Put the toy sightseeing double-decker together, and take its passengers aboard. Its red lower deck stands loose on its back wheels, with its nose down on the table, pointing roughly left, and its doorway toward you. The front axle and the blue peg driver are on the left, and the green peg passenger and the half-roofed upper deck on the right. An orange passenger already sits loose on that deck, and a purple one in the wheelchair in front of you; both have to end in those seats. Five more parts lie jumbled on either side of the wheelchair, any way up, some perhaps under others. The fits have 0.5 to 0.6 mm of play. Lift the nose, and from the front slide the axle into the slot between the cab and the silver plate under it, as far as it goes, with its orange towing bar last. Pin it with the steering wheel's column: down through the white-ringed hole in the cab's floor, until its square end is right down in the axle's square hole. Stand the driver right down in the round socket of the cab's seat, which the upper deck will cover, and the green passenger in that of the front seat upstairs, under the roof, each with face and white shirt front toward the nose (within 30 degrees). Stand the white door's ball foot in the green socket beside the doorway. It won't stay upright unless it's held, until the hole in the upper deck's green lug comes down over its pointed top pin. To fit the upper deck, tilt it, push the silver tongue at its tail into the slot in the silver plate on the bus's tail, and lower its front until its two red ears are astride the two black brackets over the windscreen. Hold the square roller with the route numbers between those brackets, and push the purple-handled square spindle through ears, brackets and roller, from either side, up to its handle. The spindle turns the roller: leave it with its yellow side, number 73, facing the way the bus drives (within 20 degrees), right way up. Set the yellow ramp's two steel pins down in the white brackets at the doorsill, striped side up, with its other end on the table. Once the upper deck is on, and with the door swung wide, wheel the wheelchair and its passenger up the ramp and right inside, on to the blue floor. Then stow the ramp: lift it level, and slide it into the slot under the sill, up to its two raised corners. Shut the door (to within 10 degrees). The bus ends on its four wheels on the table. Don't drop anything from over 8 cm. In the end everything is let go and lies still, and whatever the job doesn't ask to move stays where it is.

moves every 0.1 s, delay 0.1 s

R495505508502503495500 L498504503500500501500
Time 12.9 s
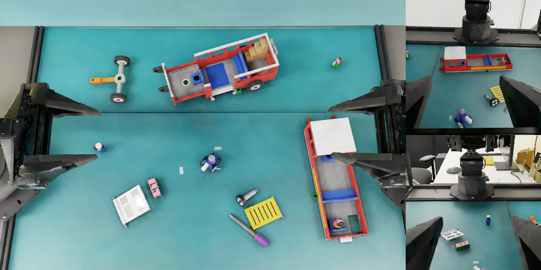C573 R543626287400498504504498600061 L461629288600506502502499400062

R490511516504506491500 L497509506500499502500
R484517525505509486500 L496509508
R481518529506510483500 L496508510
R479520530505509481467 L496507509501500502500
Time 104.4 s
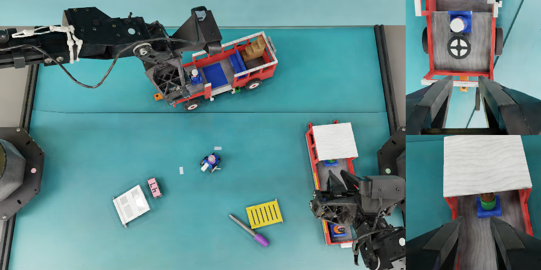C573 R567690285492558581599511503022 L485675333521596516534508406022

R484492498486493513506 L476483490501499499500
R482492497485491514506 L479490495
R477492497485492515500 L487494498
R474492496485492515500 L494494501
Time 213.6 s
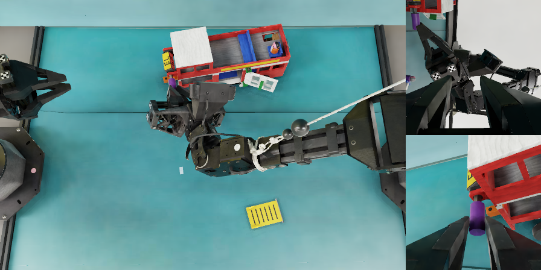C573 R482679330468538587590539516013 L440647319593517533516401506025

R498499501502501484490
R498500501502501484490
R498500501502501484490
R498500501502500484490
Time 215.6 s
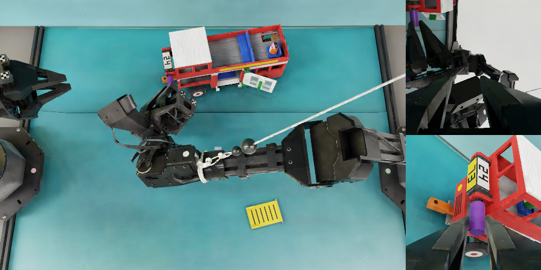C573 R481680332511532594573433515013 L440647319593517533516401506025

R500498511502502493490
R500497510501502497490
R500497509
R501497509
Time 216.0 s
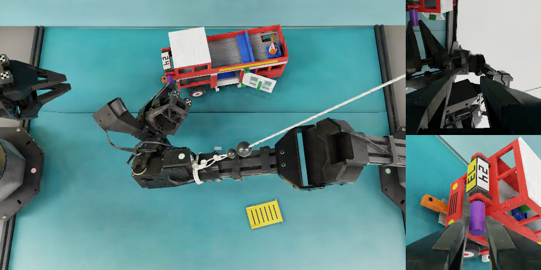C573 R480680332514530594566426514013 L440647319593517533516401506025

R501497509
R501497508
R501497508
R501497507
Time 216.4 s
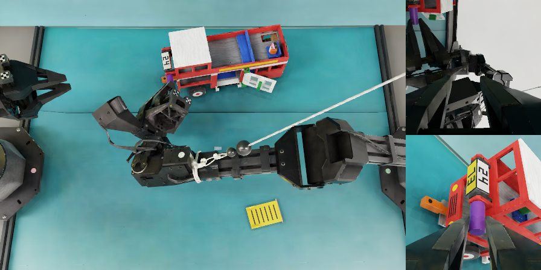C573 R480680333514530594566426513013 L440647319593517533516401506025

R500497504
R500497504
R501497503
R501497502
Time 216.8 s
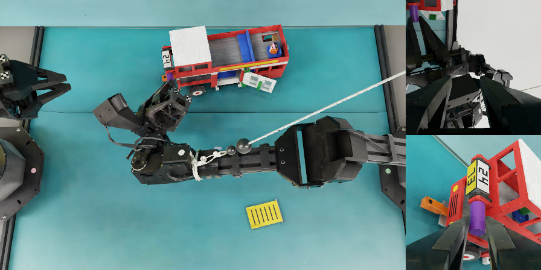C573 R481680334515530594567427513013 L440647319593517533516401506025

R500498501
R500498501
hold
hold
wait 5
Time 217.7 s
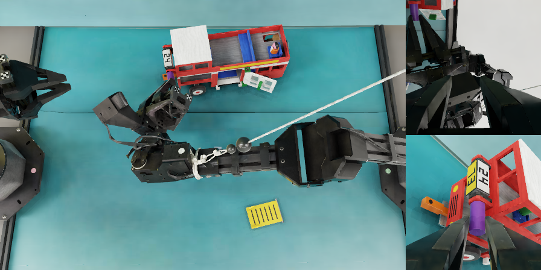C573 R481680334515530594567427513013 L440647319593517533516401506025

R500498499
R500498499
R500498499
R499498498
R499499498500499500514
R499498498500499500512
R500499498501499500509
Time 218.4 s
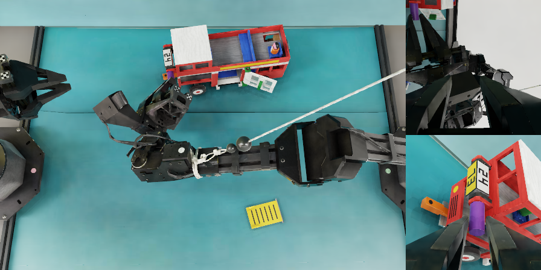C573 R481679335515530594567427513019 L440647319593517533516401506025

R499501495
R498501493
R498502495
R498502495
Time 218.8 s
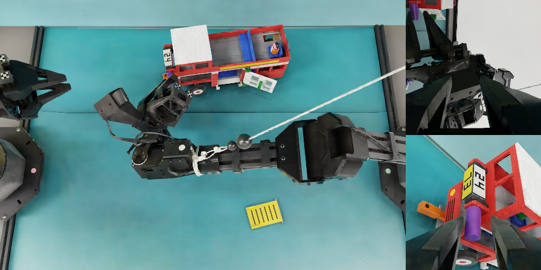C573 R481679336515529594567427512024 L440647319593517533516401506025

R498501495
R499501497
R500501498
hold
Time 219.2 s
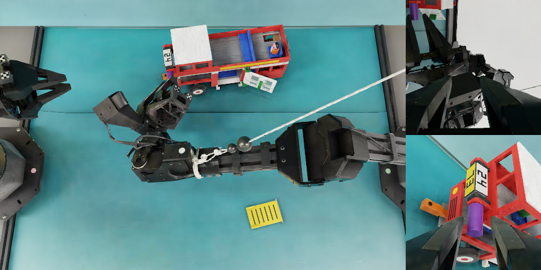C573 R481679335514529595567427513024 L440647319593517533516401506025

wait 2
R499497490499501500500
R498495479
R497482476499499501500
R498473478499498502500
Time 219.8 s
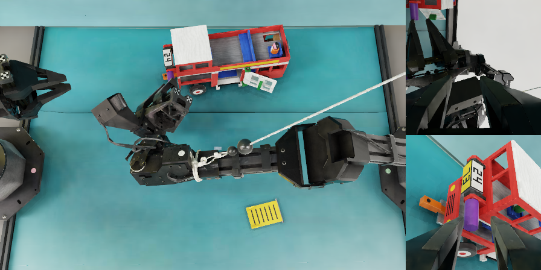C573 R481677331515530594568427512024 L440647319593517533516401506025

R499475487499499503500
R502478496501498502500
R504482501502496500500
R503485503505490499500
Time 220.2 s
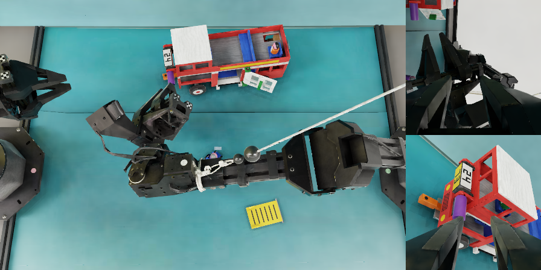C573 R481670327512530595569429514024 L440647319593517533516401506025

R502487502507484498500
R502491502507480497500 L509501494501507503500
R503492504507478497500 L519503487502513505500
R505493507504478498495 L528506480503518507500
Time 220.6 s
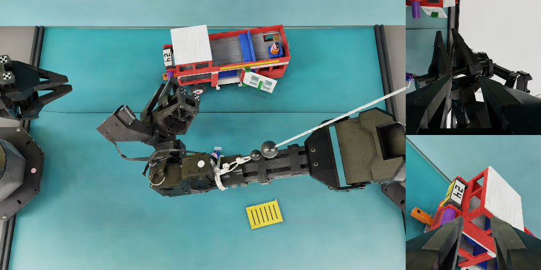C573 R481665328494522597564426521024 L442648318594519530518402505025

R506494509502478499495 L532509478503519508500
R505496509501486499500 L522505486502513505500
R506497510499487500500 L522506486503512506536
R507499510498484500500 L524508487504513507536
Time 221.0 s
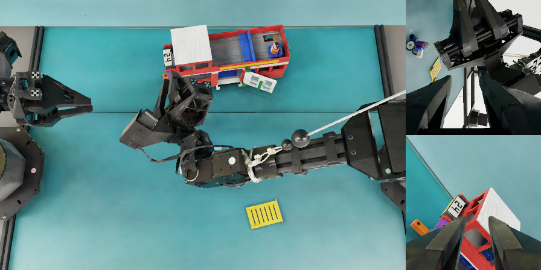C573 R482663330471520594558426534020 L450652310596527510527404499032

R506499509498487500500 L521506486504512506523
R507500510496487501500 L523506484505512506505
R507502510495485501500 L526508484507512507500
R507501509495488501500 L524506484506512506500
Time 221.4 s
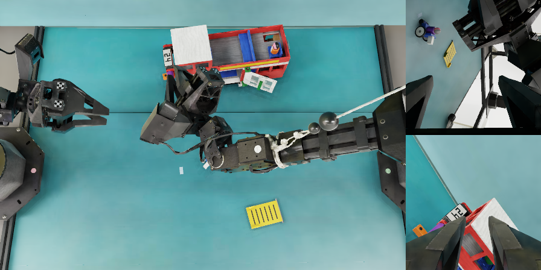C573 R483661331453522586552429547020 L458657305593536497536407491060

R508501511494488500500 L524507483507512505500
R508503511492486500500 L527508484509512506500
R508503511493489500500 L525506483509511504500
R510504514492489500500 L526507482510511504500
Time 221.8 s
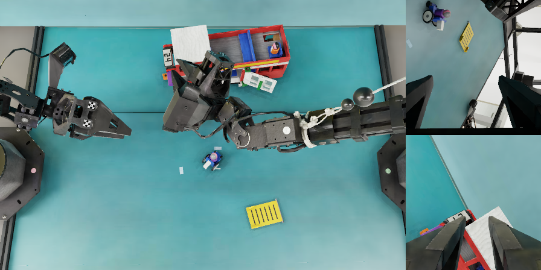C573 R485659333439527574545434561020 L466663298588545486542412478060

R510505512490488500500 L528509482511511504500
R510505512491490499500 L525506483510510504500
R511506514490490497500 L526506481511510503500
R512507514488489496500 L529508481513510503500
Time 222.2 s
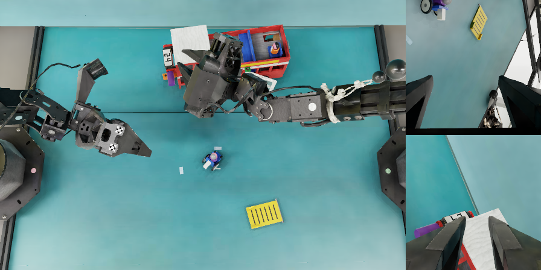C573 R487657336428533561536443574020 L474668291582554480545418464060

R511507514489491496500 L527506483512509502500
R511506518489492495500 L528506481512509501500
R510504517488491494500 L530507481514509501500
R508502517489492495500 L527505482512509501500
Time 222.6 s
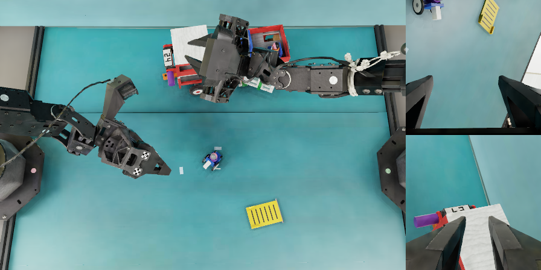C573 R491657340422543546523452585020 L482674285576561480544427447060

R509501519489492494500 L528505480513509500500
R509503519488491493500 L530506481515509500500
R508504518488493495500 L527504482513508500500
R508505519488494493500 L528503481514508499500
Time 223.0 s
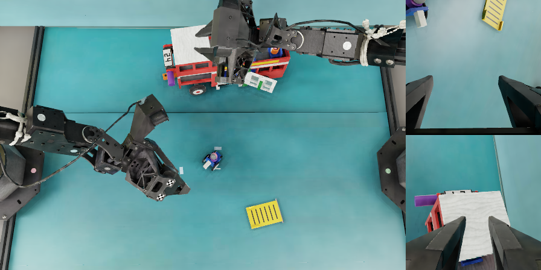C573 R495657344422555530509463592020 L491680278571568482541439432060

R508505518488492490500 L531505481516508499500
R506508516490494491500 L527503484514507498500
R508512518490495488500 L528502482515507498500
R508513518490495485500 L532503482517507498500
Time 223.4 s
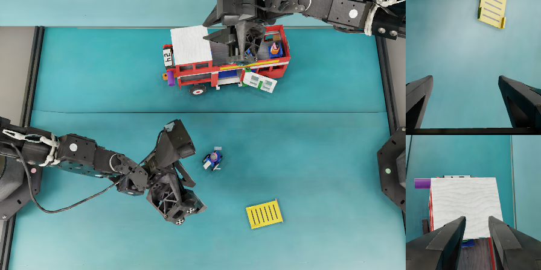C573 R499657349426565516498473596020 L499686272568572487535452420060

R506512515492496487500 L527498485514505498500
R507513517493497485500 L527499483515505498500
R506514516492496482500 L531501483517504499500
R508516517492497478500 L532503482519504499500
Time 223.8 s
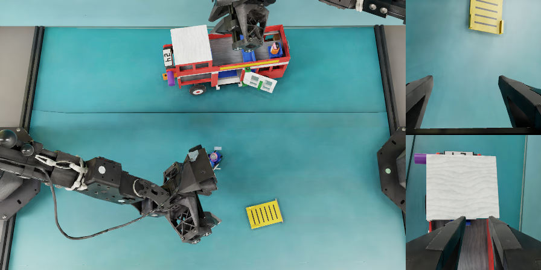C573 R502658352438578506488483598020 L507692267567575496528471409060

R508516517493499477500 L531502480520504498500
R507516516495500476500 L527499485519504498500
R506516514497501476500 L523494489517504497500
R505515511498502477500 L523489496510501496500
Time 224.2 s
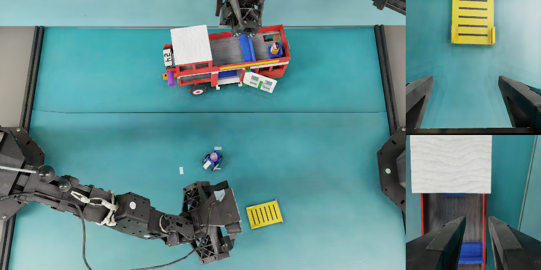C573 R507661358463593501485493599020 L515699261564576511523495403060

R502516507499503477500 L523486501505499495500
R499520503499502479500 L518482502501499495500
R497523500499502483500 L513480501500499495500
R496523499498501487500 L510479502500499495500
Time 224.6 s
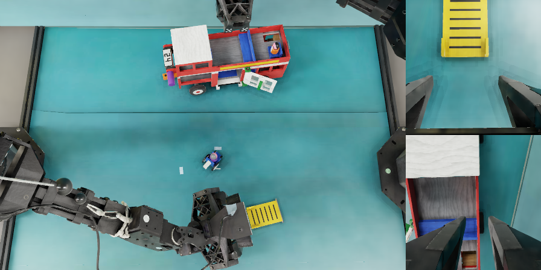C573 R510665360489599502488496599020 L519701261564575516523501403060

R496518499498500492500 L509479502500499495500
R496515500498500496500 L509479501499499495500
R496515500498499498500 L509479500499500495500
R496516500497499499500 L507481501499500495500
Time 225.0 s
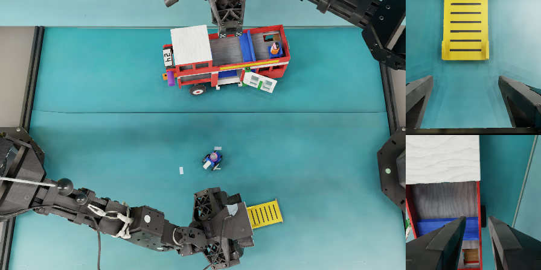C573 R510668361499600502489498599020 L519701261565575517523502403060

R496516500497499499500 L506483500499500496500
R497517501497499499500 L504488501
R497516501497499499500 L502494502
R497512501 L500497501
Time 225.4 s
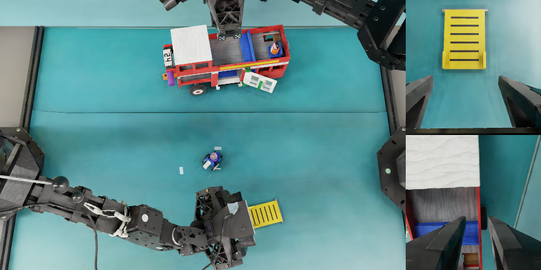C573 R510671361501600501489499599020 L521697261567572516523500403060

R497510501
R497509501
R497508501
R497508501
R497508501
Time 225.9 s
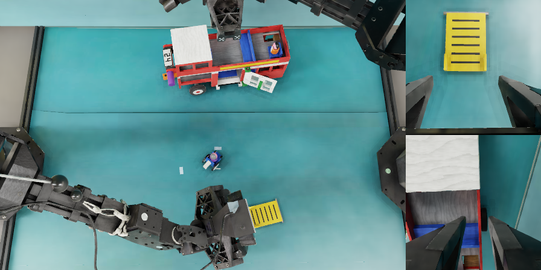C573 R510672361501600501489499599020 L521696261567572516523500403060

R497506500
R499503501
hold
hold
